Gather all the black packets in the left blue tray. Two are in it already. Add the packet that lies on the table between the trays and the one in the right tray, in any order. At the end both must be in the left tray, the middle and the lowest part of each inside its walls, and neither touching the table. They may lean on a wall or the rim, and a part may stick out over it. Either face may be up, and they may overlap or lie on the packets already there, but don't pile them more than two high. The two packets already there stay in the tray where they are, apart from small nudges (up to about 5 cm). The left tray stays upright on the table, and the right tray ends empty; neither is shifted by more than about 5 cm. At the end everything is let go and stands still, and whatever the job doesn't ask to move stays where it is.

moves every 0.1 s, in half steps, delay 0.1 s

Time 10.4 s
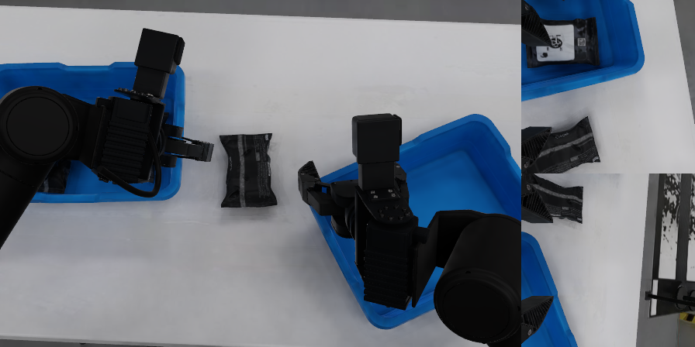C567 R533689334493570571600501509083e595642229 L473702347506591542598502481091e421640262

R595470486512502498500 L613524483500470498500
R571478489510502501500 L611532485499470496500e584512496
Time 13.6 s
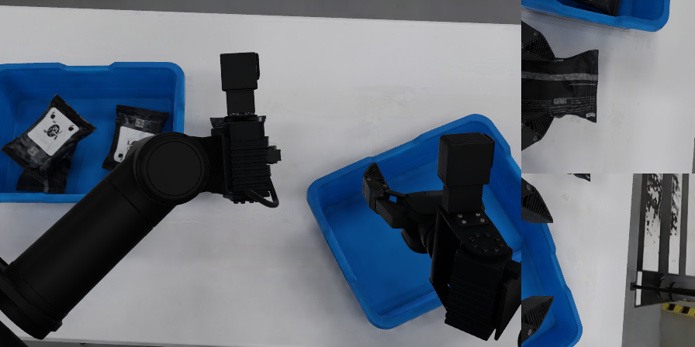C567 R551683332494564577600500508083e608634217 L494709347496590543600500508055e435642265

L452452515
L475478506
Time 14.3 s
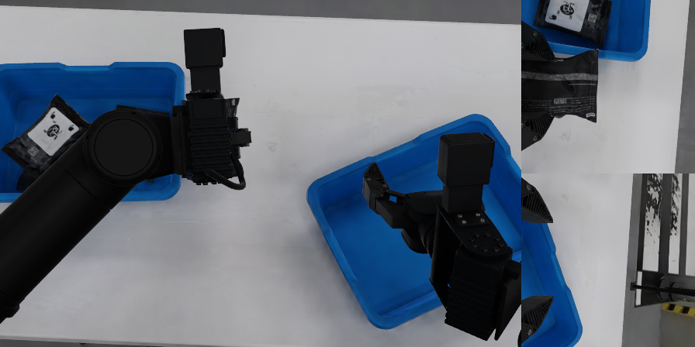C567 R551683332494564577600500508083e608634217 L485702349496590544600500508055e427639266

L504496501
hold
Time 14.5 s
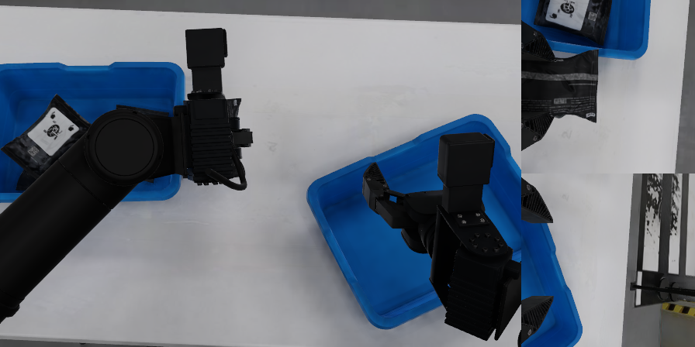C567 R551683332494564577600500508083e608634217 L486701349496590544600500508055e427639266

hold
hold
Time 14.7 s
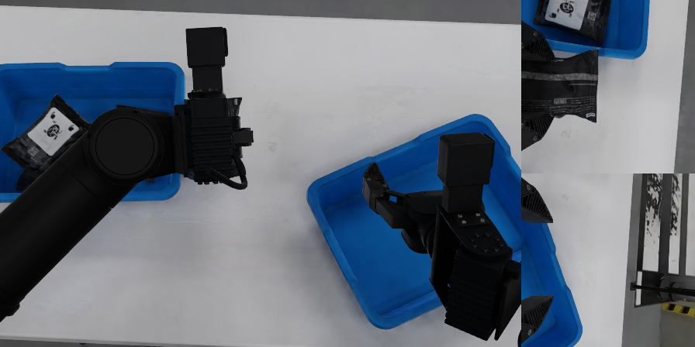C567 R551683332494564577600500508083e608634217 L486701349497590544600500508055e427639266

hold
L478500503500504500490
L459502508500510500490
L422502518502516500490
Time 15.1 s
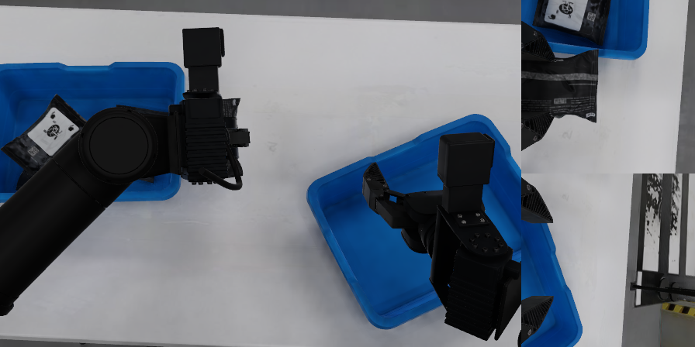C567 R551683332494564577600500508083e608634217 L484701349498590544600500505055e425638266

L402502523504520499490
L384504525504520501490
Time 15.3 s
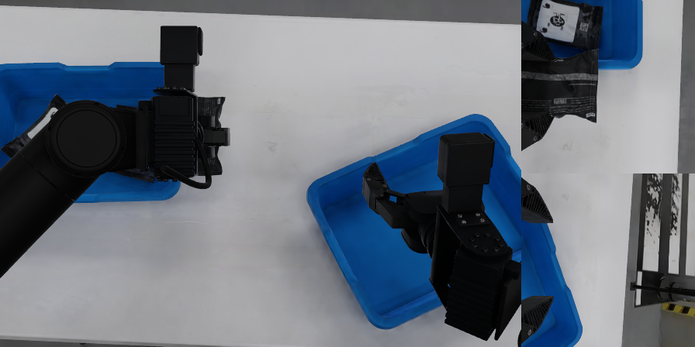C567 R551683332494564577600500508083e608634217 L476702351502590544600499498055e418636266

L390506522502524502490
L404524520502520502490
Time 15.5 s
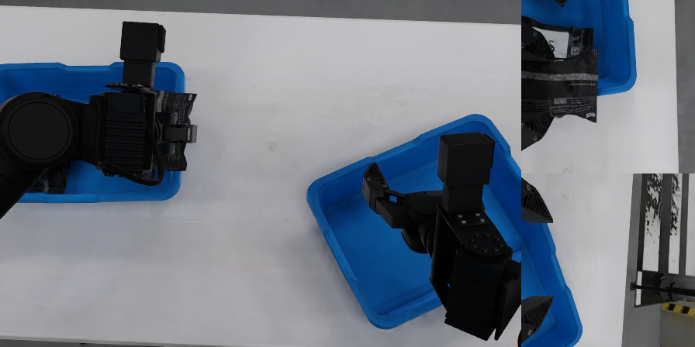C567 R551683332494564577600500508083e608634217 L464703353506589545599499490055e409632265

L418542516502516502490
L454554503498508502490
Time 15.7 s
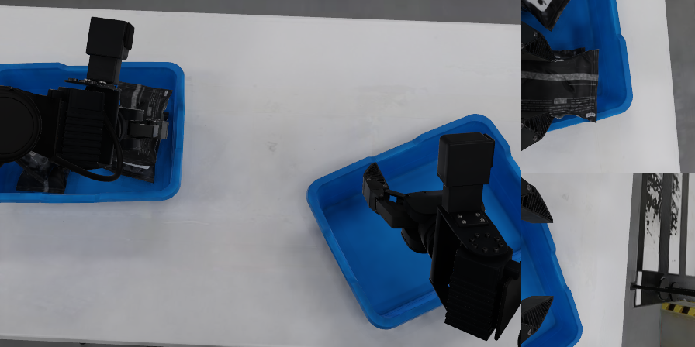C567 R551683332494564577600500508083e608634217 L455705356509588546599499483055e404629265

L480550499
L504542497
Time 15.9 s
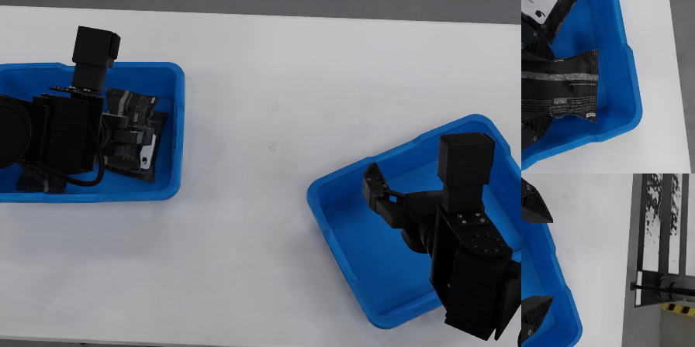C567 R551683332494564577600500508083e608634217 L451710357509588546598500481055e402628265

L501538496
L499524494
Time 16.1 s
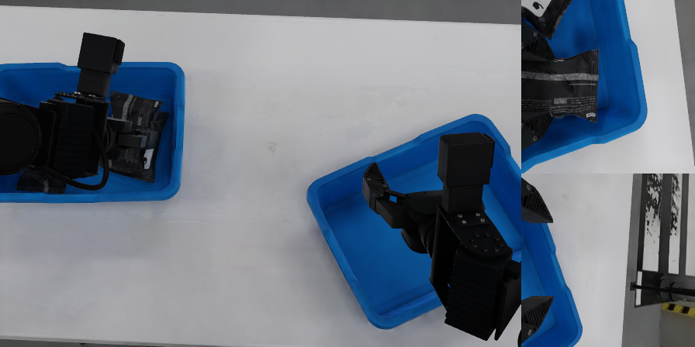C567 R551683332494564577600500508083e608634217 L451714357509588546598500481055e403629265

L499512494
L500504498
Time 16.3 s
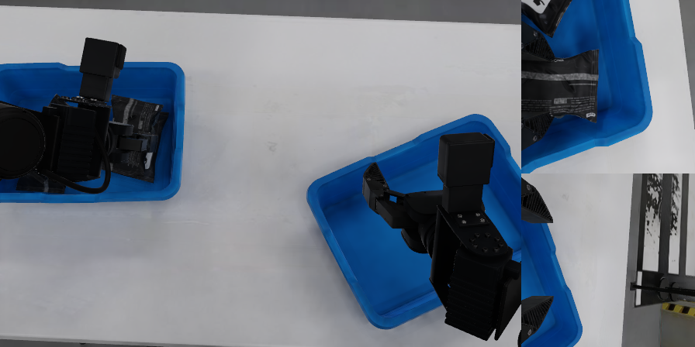C567 R551683332494564577600500508083e608634217 L451715357509588546598500481055e404630265

L500504498
L500504498
L500504498
L500504498
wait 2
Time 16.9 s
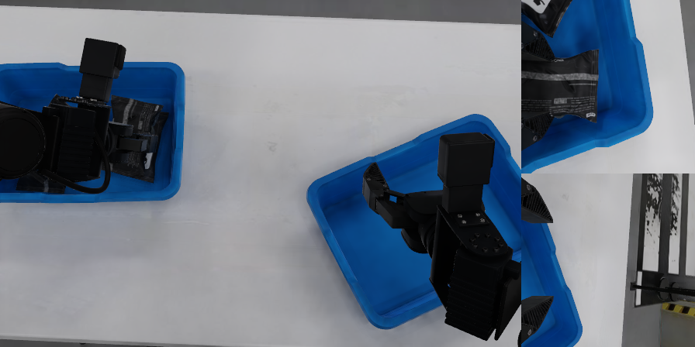C567 R551683332494564577600500508083e608634217 L451716356509589546598500481055e404630265

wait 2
L500502500500500500528
L500506500500500500528
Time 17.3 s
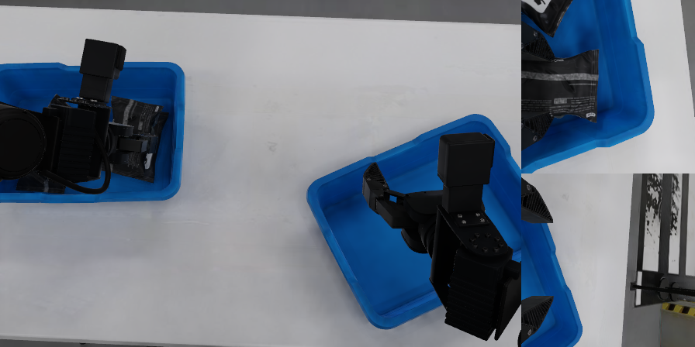C567 R551683332494564577600500508083e608634217 L451716356509589545598500481056e404630265

L500504500500500500524
L500502498500500500510
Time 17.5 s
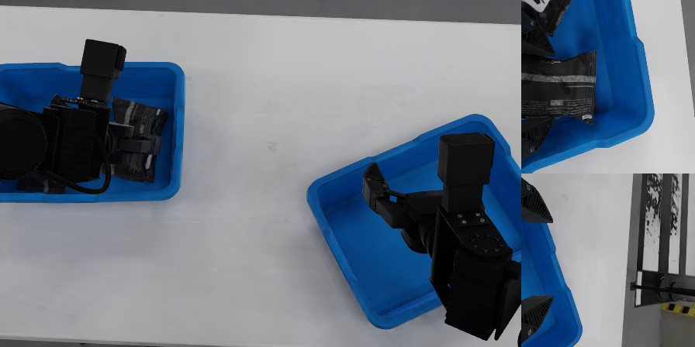C567 R551683332494564577600500508083e608634217 L451716356509589546598500481075e404630265

L499486496
L499470492
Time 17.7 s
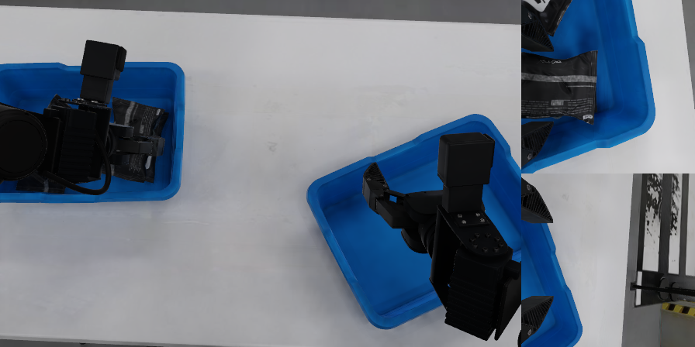C567 R551683332494564577600500508083e608634217 L451716356509589545598500481081e404630264

L492438487
L487416480504500499500
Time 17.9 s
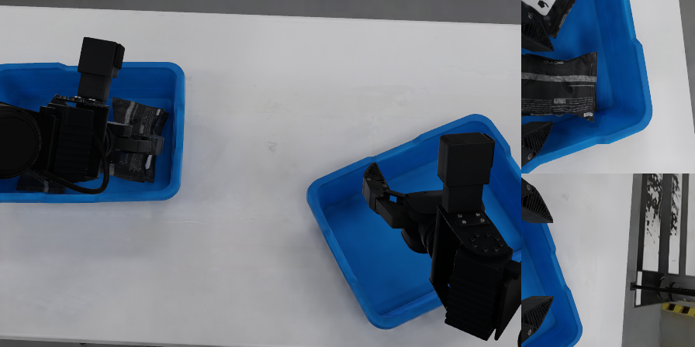C567 R551683332494564577600500508083e608634217 L451712355509589545598500481081e402629264

L462410473512502498500
L442418464518502497500
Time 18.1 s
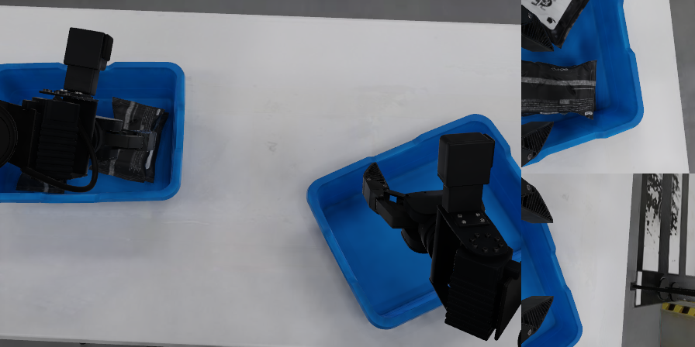C567 R551683332494564577600500508083e608634217 L449703353509588547598500481081e396627261

L423432459520500497500
L423438455521502495500
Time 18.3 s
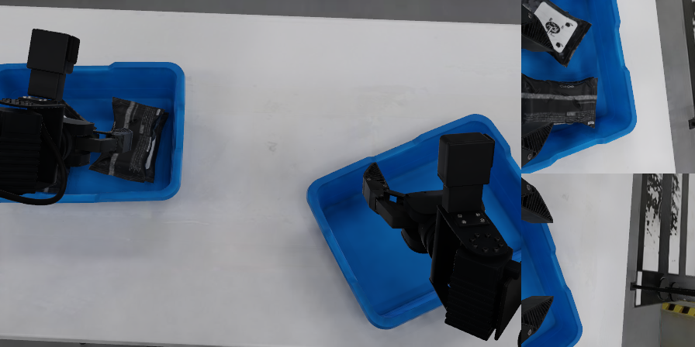C567 R551683332494564577600500508083e608634217 L442695349510584553598500481081e387623253

L434454461518502497500e433450419
L453468469514500500500e457458440
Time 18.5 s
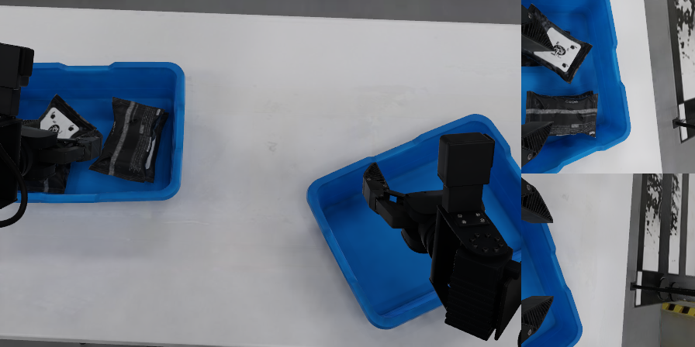C567 R551683332494564577600500508083e608634217 L433689345512580559598500481081e379617245

L481484483506500499500
L493496493
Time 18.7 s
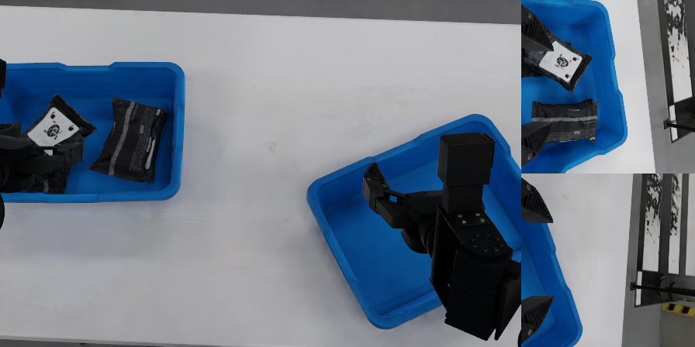C567 R551683332494564577600500508083e608634217 L430687343512577563598500481081e375613239

L504498497
L502496500
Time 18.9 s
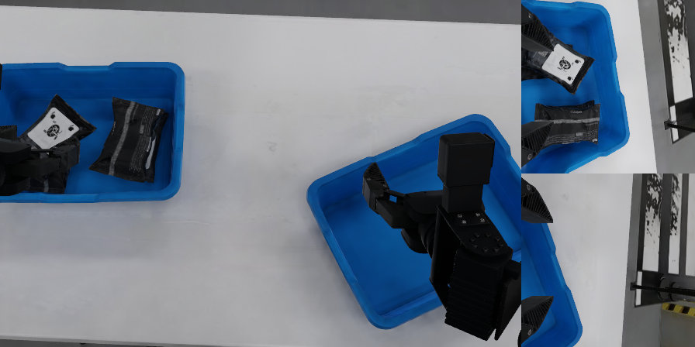C567 R551683332494564577600500508083e608634217 L429687342512577563598500481081e375613239

hold
hold
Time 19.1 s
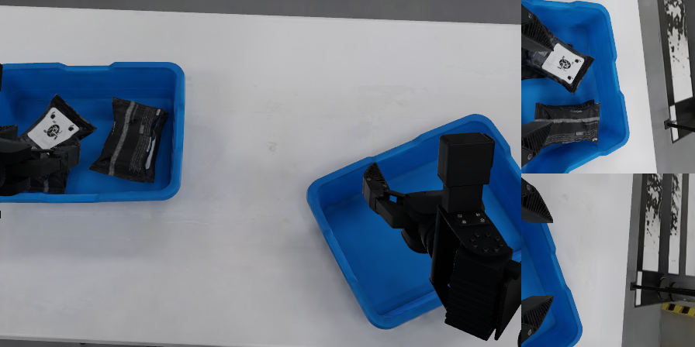C567 R551683332494564577600500508083e608634217 L429687342512577563598500481081e375613239

hold
hold
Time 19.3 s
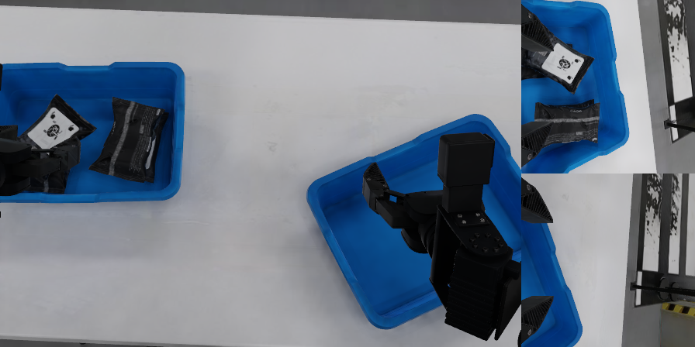C567 R551683332494564577600500508083e608634217 L429686342512577563598500481081e375613239

hold
hold
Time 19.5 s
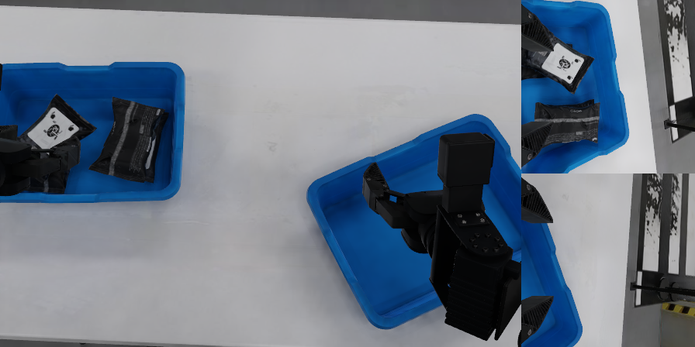C567 R551683332494564577600500508083e608634217 L429686342512577563598500481081e375612239

hold
hold
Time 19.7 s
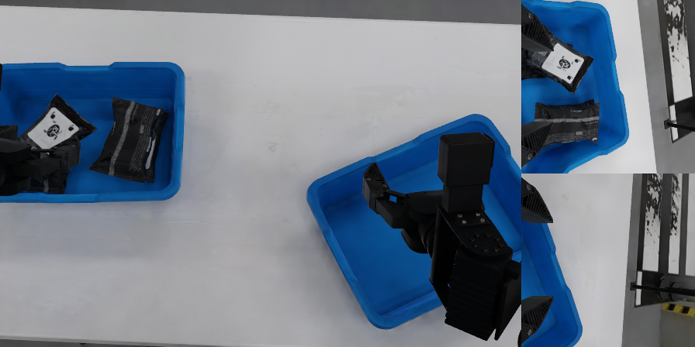C567 R551683332494564577600500508083e608634217 L429686342512577563598500481081e374612239

hold
hold
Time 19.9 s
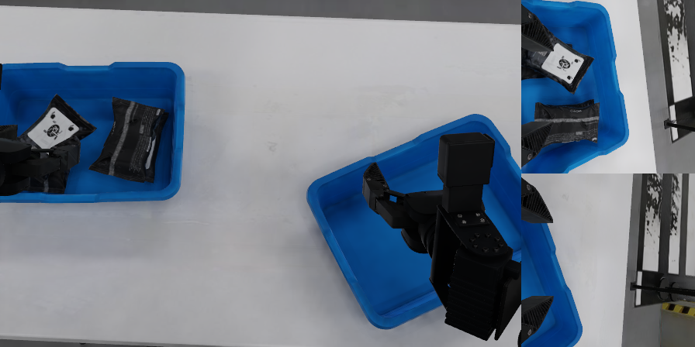C567 R551683332494564577600500508083e608634217 L429686342512577563598500481081e374612239

hold
hold
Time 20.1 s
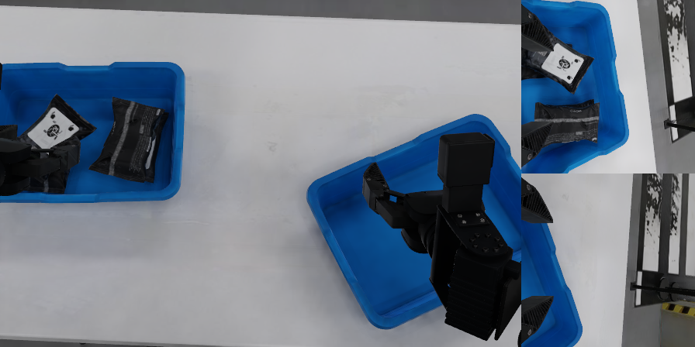C567 R551683332494564577600500508083e608634217 L429686342512577563598500481081e374612239

done
